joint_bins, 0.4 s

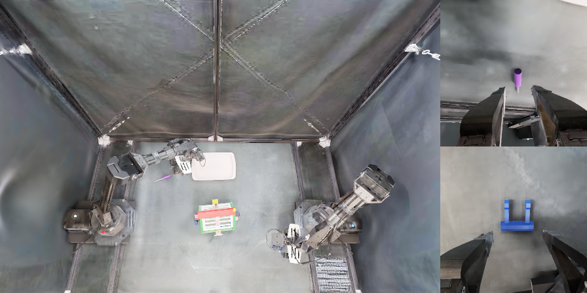R joints 44 -24 65 -19 40 65, -100 -301 39, 4 26 -97, 99 -13 0, 59. L joints 39 30 -1 7 89 11, 239 210 49, -21 45 -87, -91 -42 0, 31. Camera -208 8 1243, 44 -2 -90, 0 -100 3

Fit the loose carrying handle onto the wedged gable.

126 138 131 123 116 132 246 128 128 128 128 128 128 128
